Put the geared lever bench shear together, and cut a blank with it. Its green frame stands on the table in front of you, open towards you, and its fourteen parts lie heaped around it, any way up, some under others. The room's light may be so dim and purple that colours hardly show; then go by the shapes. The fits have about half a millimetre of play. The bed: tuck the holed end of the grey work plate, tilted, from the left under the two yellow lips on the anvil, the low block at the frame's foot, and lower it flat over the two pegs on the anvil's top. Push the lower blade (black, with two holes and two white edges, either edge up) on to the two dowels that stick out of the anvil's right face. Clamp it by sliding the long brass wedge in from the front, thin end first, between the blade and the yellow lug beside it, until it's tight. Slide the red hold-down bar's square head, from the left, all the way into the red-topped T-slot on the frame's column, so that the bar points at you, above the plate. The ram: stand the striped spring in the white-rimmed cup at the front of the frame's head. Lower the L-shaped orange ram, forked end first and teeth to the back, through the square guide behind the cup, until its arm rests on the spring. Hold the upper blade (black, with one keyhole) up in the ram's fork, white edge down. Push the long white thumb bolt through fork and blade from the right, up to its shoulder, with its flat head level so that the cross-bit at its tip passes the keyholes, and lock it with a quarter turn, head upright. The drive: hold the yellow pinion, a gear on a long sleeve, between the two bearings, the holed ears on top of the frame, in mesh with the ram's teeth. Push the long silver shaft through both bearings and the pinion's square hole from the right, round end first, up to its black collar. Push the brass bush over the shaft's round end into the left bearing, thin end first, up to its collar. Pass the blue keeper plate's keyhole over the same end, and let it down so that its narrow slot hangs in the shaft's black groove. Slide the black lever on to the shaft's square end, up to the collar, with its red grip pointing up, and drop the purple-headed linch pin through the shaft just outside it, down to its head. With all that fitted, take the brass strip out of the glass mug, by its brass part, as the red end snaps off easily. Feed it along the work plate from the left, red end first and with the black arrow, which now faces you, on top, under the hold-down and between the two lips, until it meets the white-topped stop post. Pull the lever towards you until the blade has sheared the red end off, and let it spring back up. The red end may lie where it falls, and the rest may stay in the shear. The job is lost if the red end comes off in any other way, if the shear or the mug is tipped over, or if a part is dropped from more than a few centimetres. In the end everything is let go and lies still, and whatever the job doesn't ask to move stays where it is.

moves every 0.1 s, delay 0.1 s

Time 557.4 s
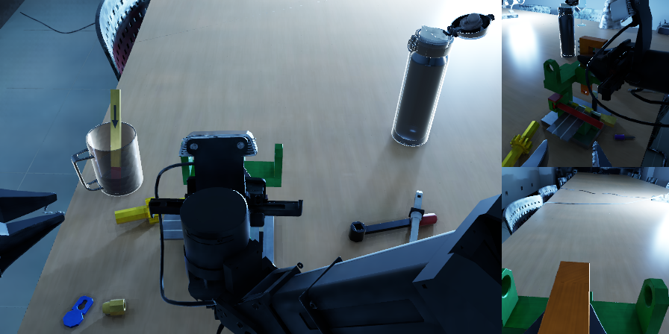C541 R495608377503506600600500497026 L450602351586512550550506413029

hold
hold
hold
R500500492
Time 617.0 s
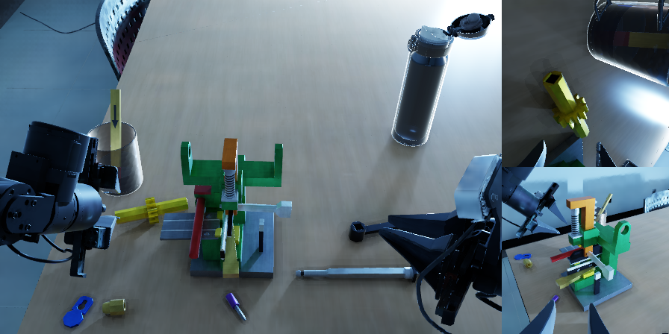C541 R536603345418513555556506582020 L454633381514572568506431572033

R500498500 L497509503490489494500
L498508501491491495500
L499507502492492495500
L499507503491491494500
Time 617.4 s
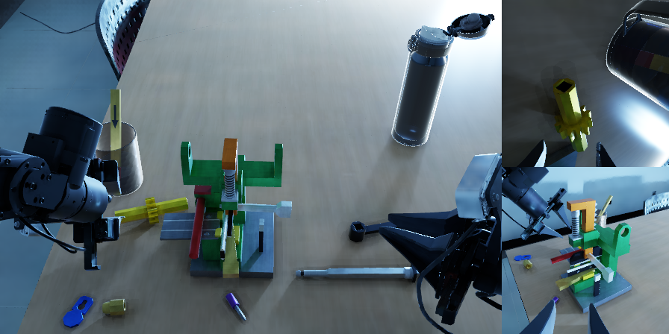C541 R536602345418513555556505583020 L454636383512578561491440579033

L499507502493493496500
L499507502493493496500
L499507502492492495500
L498505501494494496500
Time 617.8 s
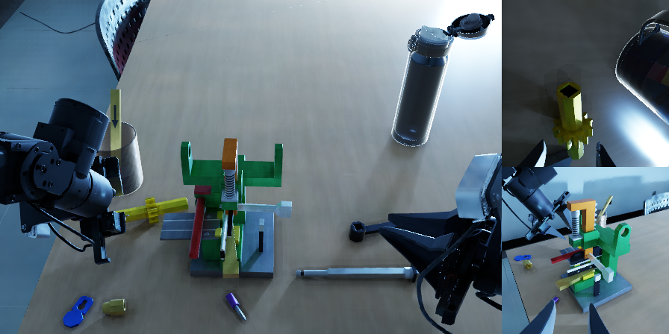C541 R536602345418513555556505583020 L454638384513582556482447583033

L498503499496497499500
L499501498
L499501498
L499501498
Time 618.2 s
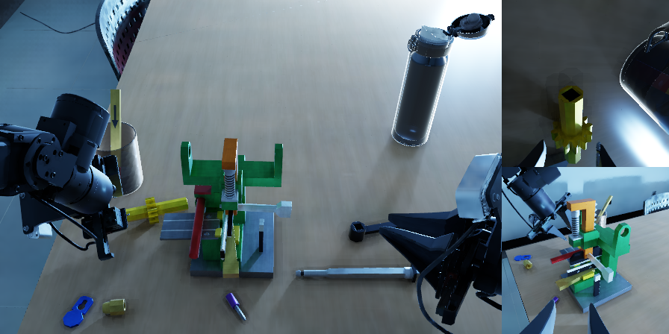C541 R536602345418513555556505583020 L454638384513584553478451584033

L499501498
L499501499
hold
hold
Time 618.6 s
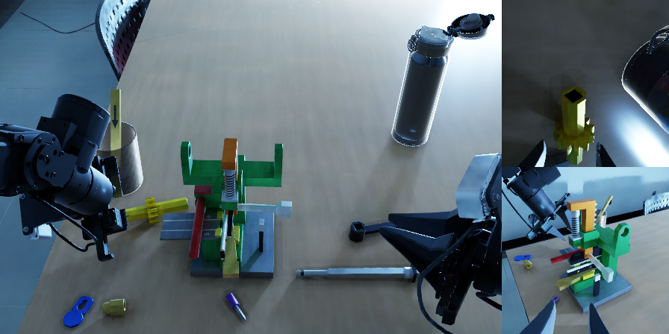C541 R536602345418513555556505583020 L454638384513584552478451584033

hold
hold
L502508505501499501500
L503515508501498501500
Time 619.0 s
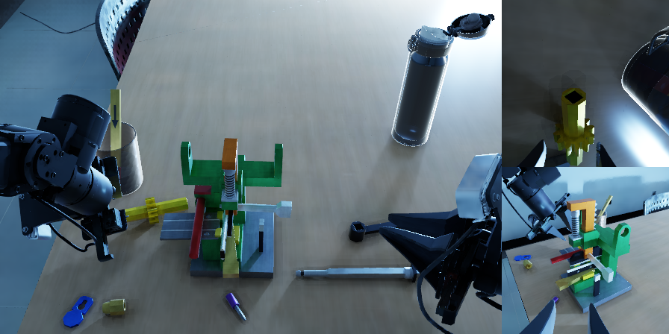C541 R536602345418513555556505583020 L454639384512584552478451584033

L504514508
L502510509
L502507509
L502508508502499500500
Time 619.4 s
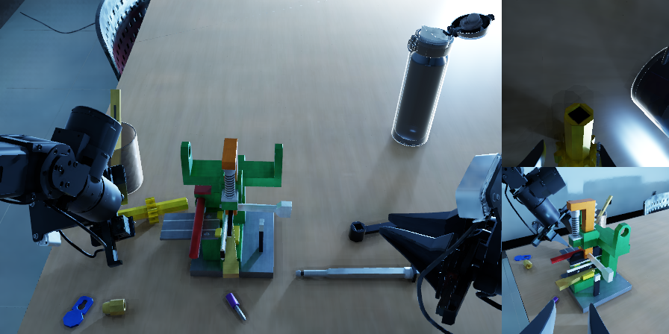C541 R536602345418513555556505583020 L455644386510585552477451584033

L501506507
L501503506
L501502506
L501503506
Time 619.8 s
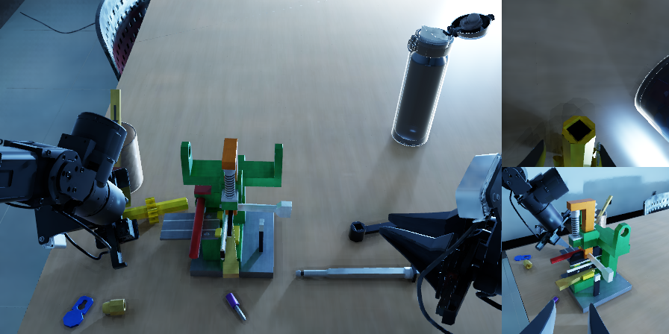C541 R536602345418513555556505583020 L455647388510584553477450584033

L500505506
L500505506
L500502505501499500467
L499499504501500500467
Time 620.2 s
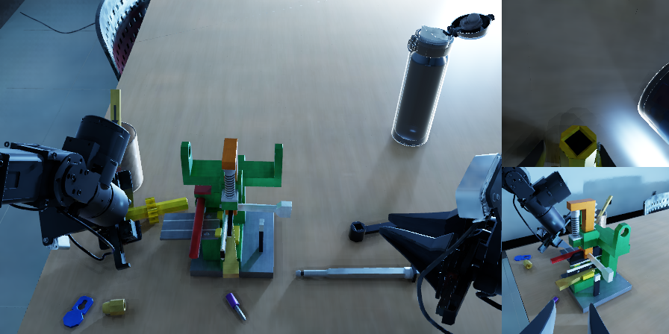C541 R536602345418513555556505583020 L456649390509584553476450583020

L499499502501500500480
L499500501500500500482
L499500501500500500482
L499500501500500500482
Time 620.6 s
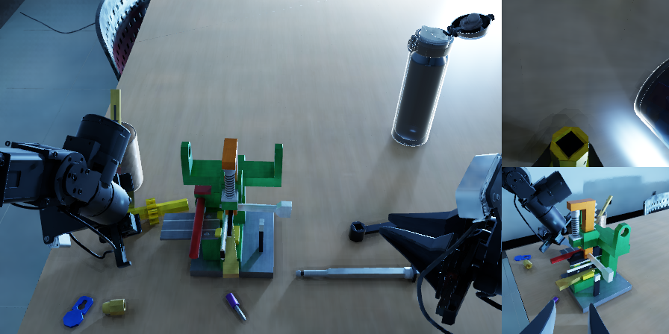C541 R536602345418513555556505583020 L456649390509584554476450583019

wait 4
R511508506500496496500 L500488500
R522516511499492493500 L501476499
R518515508498493494500 L501478500
R515517505499491494500 L500474501502501499490
R519520509500489493500 L499474501
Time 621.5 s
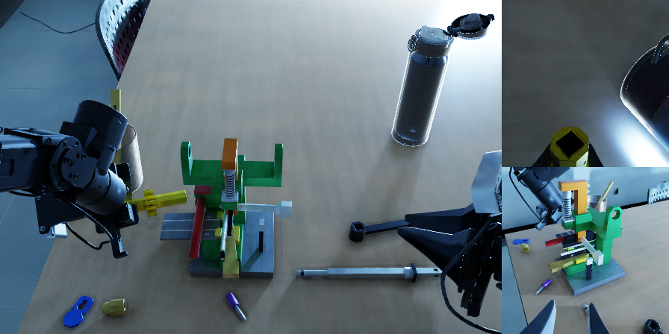C541 R543607349414519548549502587020 L455643390509585553477450584019

R525526511498488491500 L498469502502502500490
R522529507498487491500 L498464503504502500490
R520528504498486492500 L497464503504503500490
R520528505499487491500 L497464503504504499490
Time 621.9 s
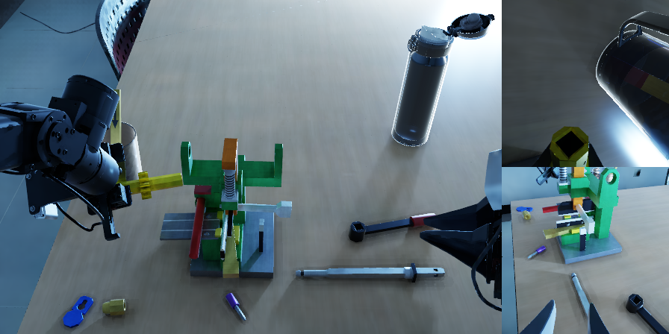C541 R553617355411531535537500593020 L454633391510583554479448583019

R519528506498487491500 L500462502504505499490
R519528507498487491500 L503461501504505500490
R518528506497487492500 L505460501505505500490
R517528506497487492500 L510459500505506500490
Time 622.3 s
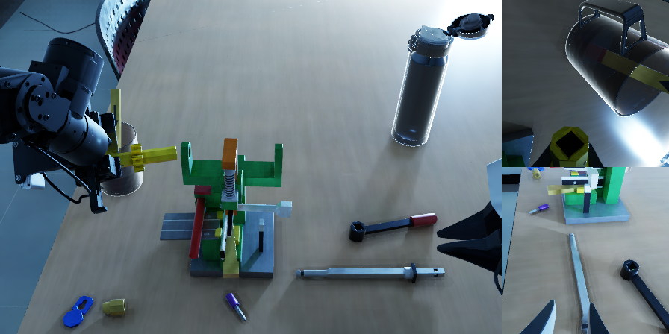C541 R562629360412542521522497598020 L454620393512581558483445581019

R516529507497487492500 L514458498506507500490
R513524504497490493500 L515464497505507500490
R509519502496492495500 L520468496506507500490
R507516502496493496500 L526470495506507500490
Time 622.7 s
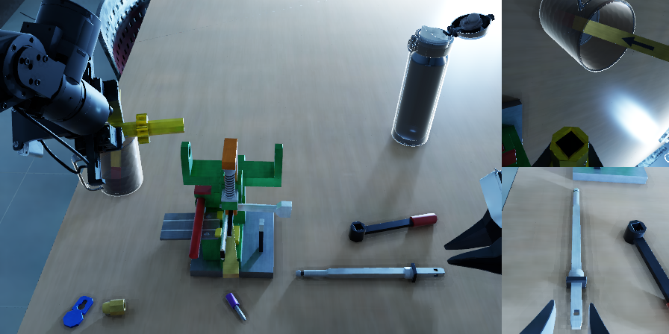C541 R567639364415551509508497600020 L458608393516578561490440579019

R505515501496493497500 L528471495506507500490
R502508497497496499500 L531475494507506500490
R499500495497498500500 L533482493506506501490
R498497495497499501500 L530487494505505500490
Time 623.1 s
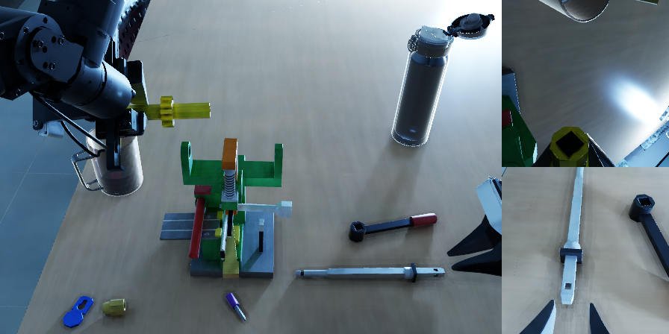C541 R570643365416555504503497600020 L470601390521574564497435576019

R498496496497500501500 L530490495505504499490
R497497496497500502500 L529494496505503500490
R497497496497500502500 L524495498505502499490
R498498496 L521495498504502499490
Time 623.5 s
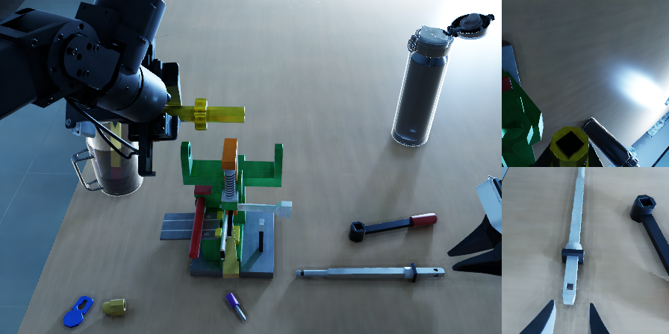C541 R569643365416554503503499600020 L481600387524572565503432574019

R498499498 L517497499504501499490
L517499498504501499490
L514498499503501498490
L508500500503500498490
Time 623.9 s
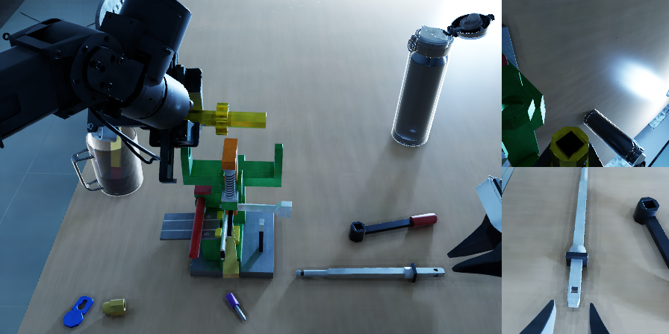C541 R569643364416554503503500600020 L485600386525571566504431572019

L504502501
L504503500
L505499499503500498490
L504498499503500498490
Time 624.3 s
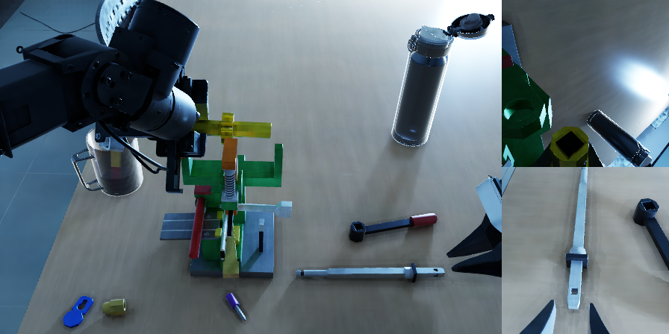C541 R569643364416553503503500600020 L486604386525571566505431572019

L504497499503500498490
L503494500503499498490
L503492501503499498490
L502491501503500498490
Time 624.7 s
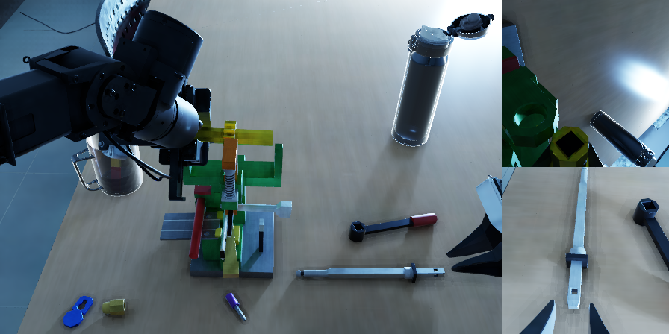C541 R569643364415553503503500600020 L487606386525571566505431572019

L502491501503500498490
L502492501502500498490
L502492500
L501493500
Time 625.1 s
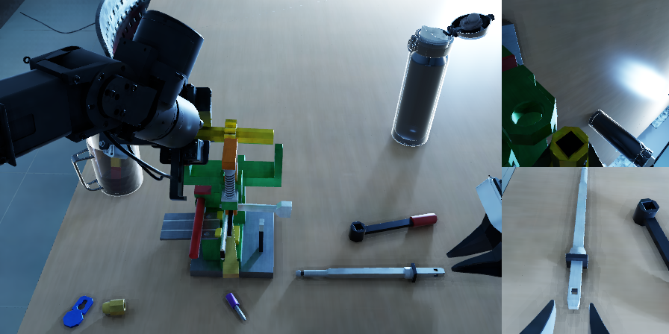C541 R569643364415553503503500600020 L487606386525570567504430572019

L502494500
L501497500
hold
hold
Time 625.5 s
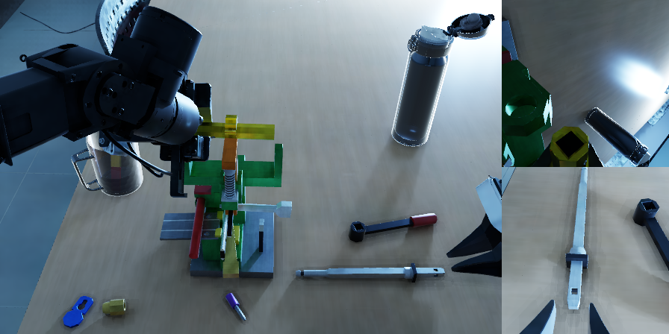C541 R569643364415553503503500600020 L487604386526569567504429571019

hold
R492506500 L499503500501500503490
R485513500500499500500 L497506499501500507490
R488509502 L497506499501500507490
R489506504 L497507499500500504490
R489506503 L497508500
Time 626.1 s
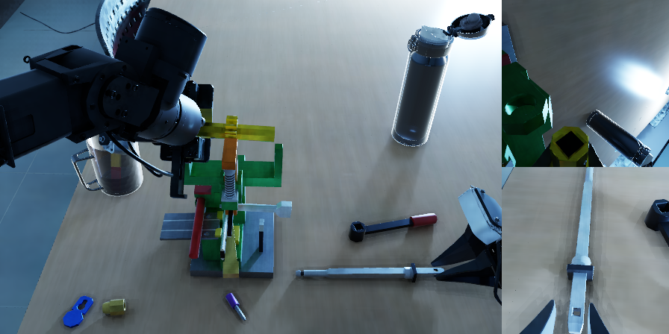C541 R564647363415553501502502600020 L487604386524569569507428569019

R491505502 L498508500
R491503503 L499505501
R493502504 L499504501
R493502504 L499504501
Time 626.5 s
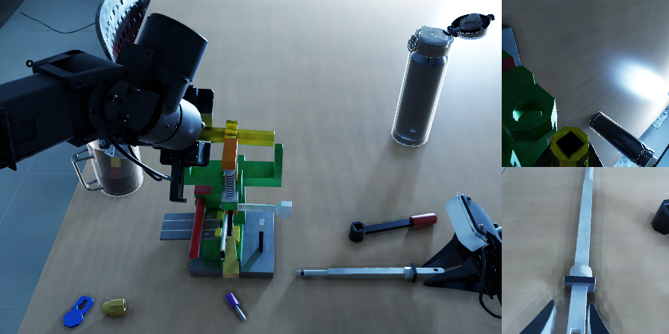C541 R560650363415553501502502600020 L487606385523569568507429570019

R496500503 L499504501
R499500502 L499504500
R501500501 L500505500
R502500501 L501505500
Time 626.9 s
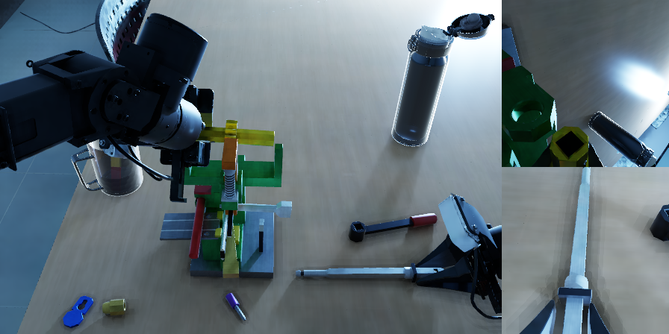C541 R559650364415552502503501600020 L487606385523569568507429570019

R502499501 L502503500
R502499501 L501504501499500498490
R502500501 L500504501499500497490
R501500501501499500479 L500506501499500495490
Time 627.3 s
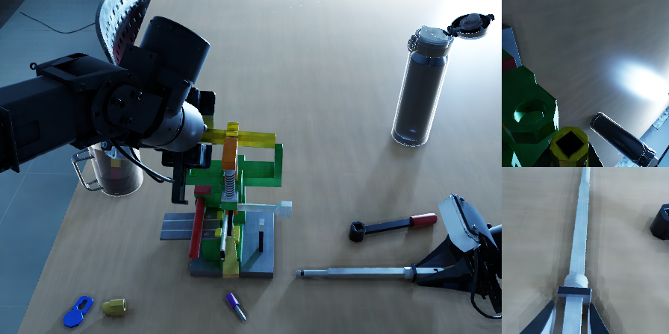C541 R559650364415553502502500600020 L488607386524569568507429570019

R501500501501500500479 L499506500500500494490
R500500500500500500491 L499502500500500496490
R500500500500500501491 L499497501
R500500500500500500491 L499496501
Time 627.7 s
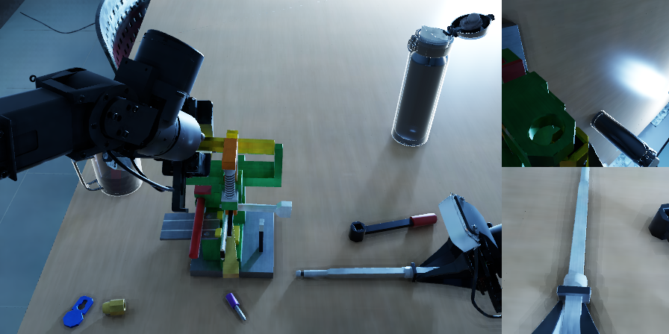C541 R559650364415553502502500600010 L488610385526569567504429571019

L499496501
L499496501
L499496501
L499496501
L499497500
hold
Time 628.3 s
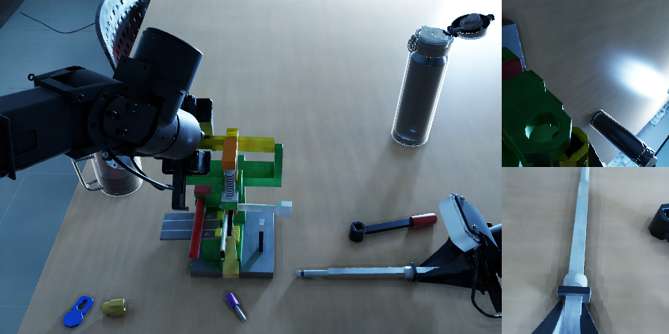C541 R559650364415553502502500600010 L488609386527568568504429570019

hold
hold
hold
R500488500 L500505500
R501476500 L500509500
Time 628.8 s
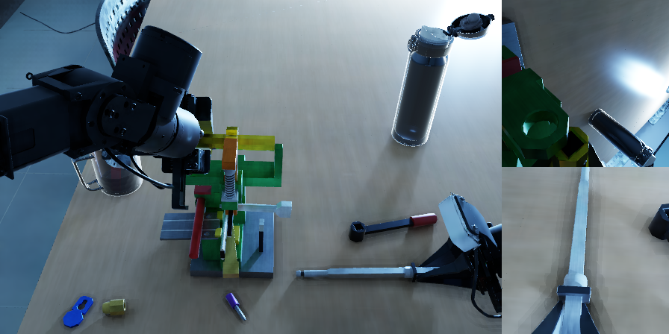C541 R559650364415553502502500600010 L488609386527568568503429570019

R502466501504500501491 L499510500
R503463502508500501491 L499510500
R505467504514500501491 L500506501
R506470507519500502491 L500503501
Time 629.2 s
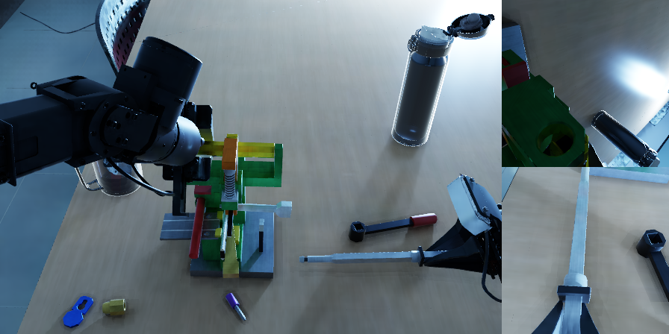C541 R560640364416554504501495600010 L488612385527569568504429571019

R505474509522500502491 L500501500
R504476509523500502491
R504475510523500501491 L500502499
R503475510524500502491 L500502499
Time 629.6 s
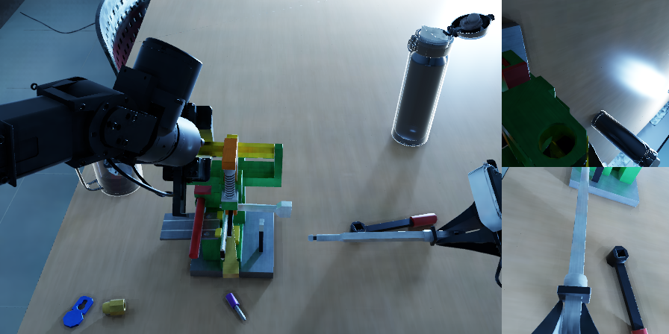C541 R562630366416551518501467595010 L488612385527568568503429570019

R502476510524500502491 L499501498
R502477510524500502491 L499501497
R501477510524500501491 L499501496
R501477510524499502491 L499500497
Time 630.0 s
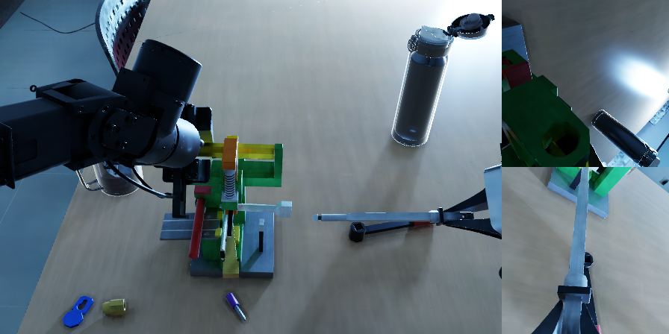C541 R563623369416545532501444583010 L488612385528568568503429570019

R500477510525499502491 L499500497
R499478509524499502491 L499500496
R497478510525499501491 L499501497
R496479510524499501491 L499501498
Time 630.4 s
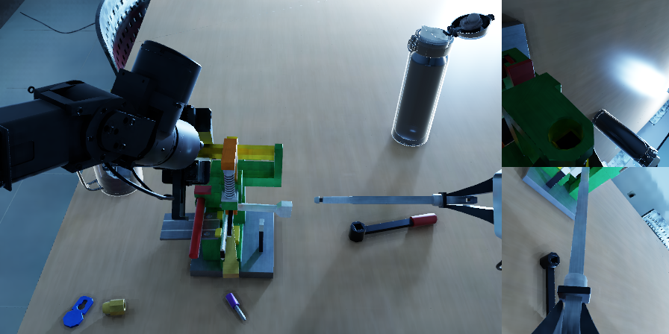C541 R563617371416535542501423564010 L488612384528568568503429570019

R496480510524499502491
R496480509524499502491
R494479509525498501491
R493479509525498501491
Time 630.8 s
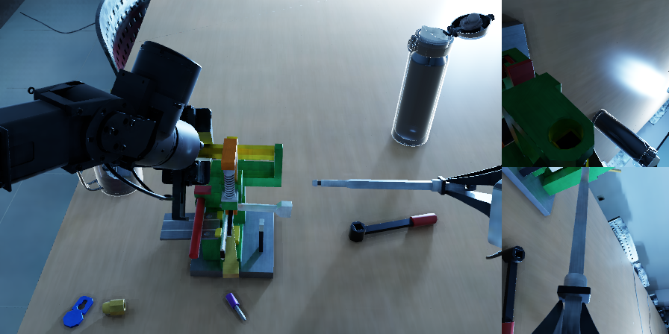C541 R563614374416524549501411545010 L488612384527568568503429570019

R492480508525498501491
R492481507525499500491
R492482507524499499491
R491486507522499500491
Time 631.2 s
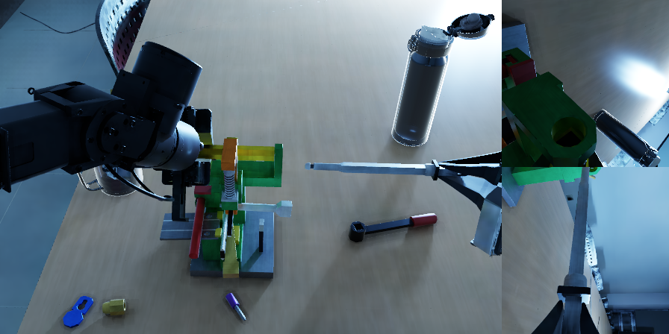C541 R560608376416507553501401515010 L488612384527568568503429570019

R491491507515500500491
R492493506509500500491
R494495506505501500491
R495498507504502500491
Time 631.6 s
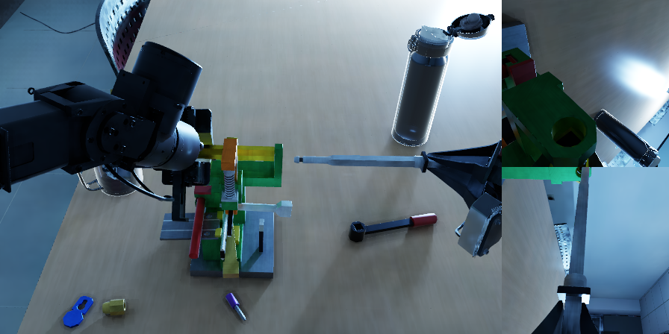C541 R556607377415501552501400504010 L488612384527568568503429570019

R494497508504502499491
R495497507504502500491
R498497506503502500491
R500497505503502500491
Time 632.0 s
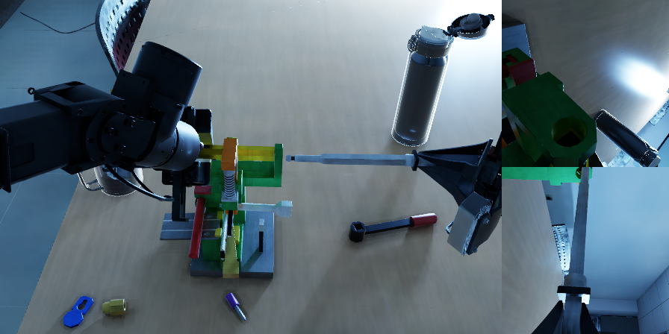C541 R554607379415500552501400502010 L488612384527568568503429570019

R501496504503502499491
R501496504503502499491
R501496504502502500491
R501495504503502500491
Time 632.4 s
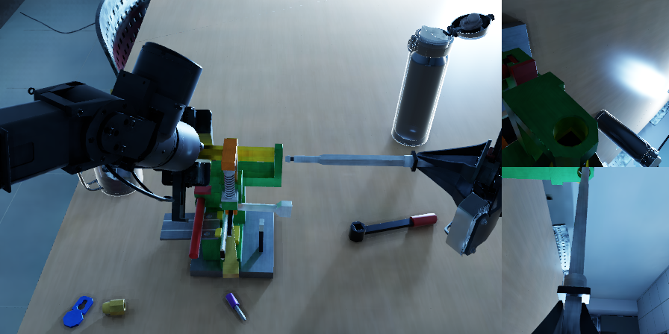C541 R554608379415500552501400502010 L488612383527568568503429570019

R501496503
R500498502
hold
hold
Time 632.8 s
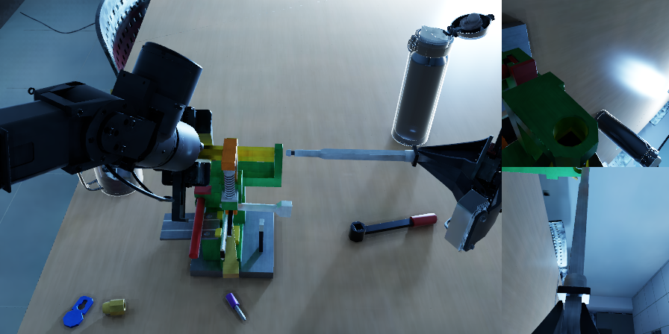C541 R554606380415499553501400499010 L488612383527568568503429570019

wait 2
R499503502
R497506505499500499491 L499500501
R497505504
R496503502
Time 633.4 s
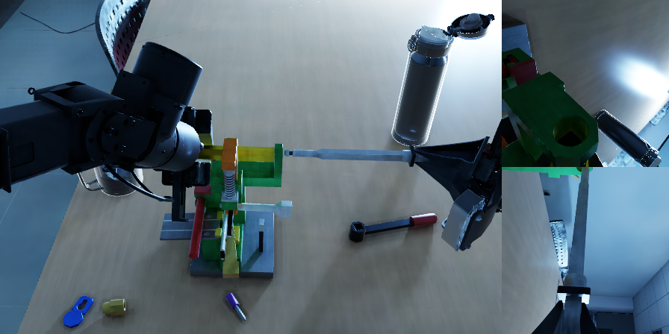C541 R553608381415500553501400500010 L488612383527568568503429570019

R494502501
R493502501
R495502500
R497501500
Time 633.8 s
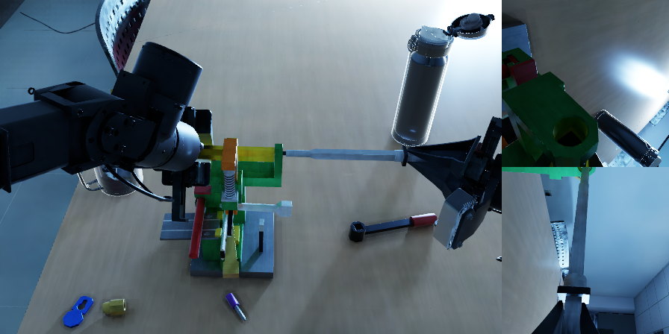C541 R552608381415500553500400500010 L488612383527568568503429570019

R495501500
R493502499
R495501499
R496501498
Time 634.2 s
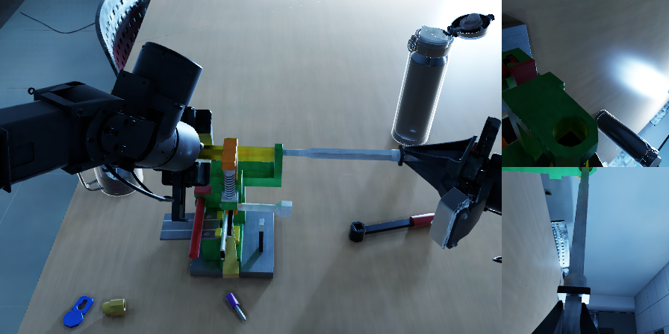C541 R551608382416500554501400500010 L488612383527568568504429570019

R496500498
R496500498
R496500498
R496500498
R496500498
R496501499
R496501499
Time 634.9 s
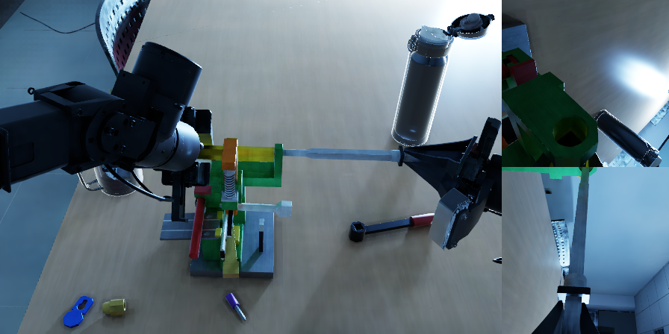C541 R551608382416500554500400500010 L488612383527568568504429570019

R496500499
R500500498
R503501498
R505501498
R505500498
R505500498
R504500498
R504500500
R503500500
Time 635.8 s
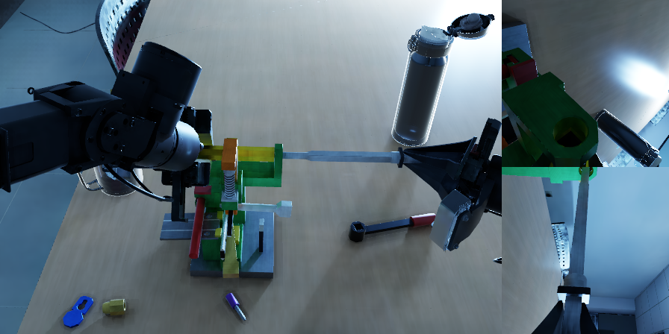C541 R550608381415500553500400501010 L488612383527568568504429570019

R502500500
R500500500
R499500501
hold
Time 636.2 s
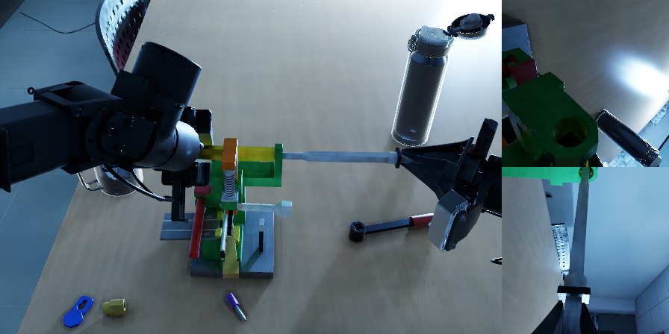C541 R549608381415500553500400500010 L488612383527568568504429570019

R503500500
R505500500
R505500500
R505500500
R505500500
R504500500
R503500500
R502500500
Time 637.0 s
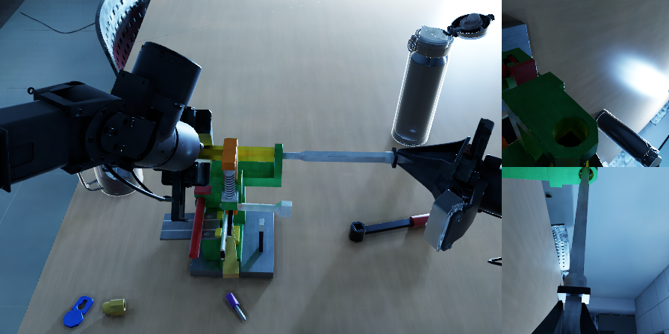C541 R549608381415500553500400500010 L488612383527568568504429570019

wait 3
R498500500
R494500500
R492500500
R491500501
